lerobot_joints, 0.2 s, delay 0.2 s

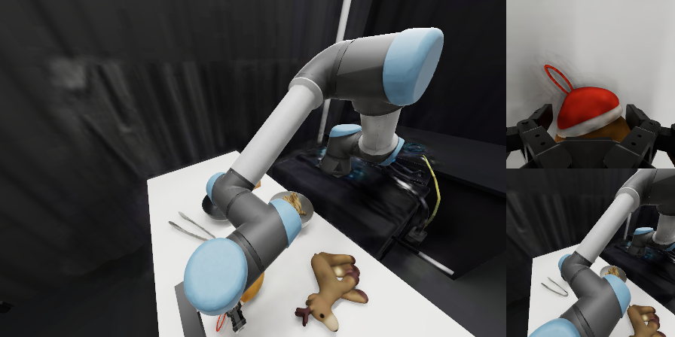R joints -171 -42 77 -122 -104 9, 705 188 41, 0 -24 -97, 1 -97 24, 85. Camera 698 354 524, -40 -72 -56, -85 52 -6
{"j1.pos": -171.0, "j2.pos": -42.5, "j3.pos": 77.1, "j4.pos": -122.1, "j5.pos": -103.8, "j6.pos": 8.8, "grip.pos": 100}

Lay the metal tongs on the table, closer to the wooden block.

{"j1.pos": -170.6, "j2.pos": -44.1, "j3.pos": 75.9, "j4.pos": -119.4, "j5.pos": -103.8, "j6.pos": 9.3, "grip.pos": 100}
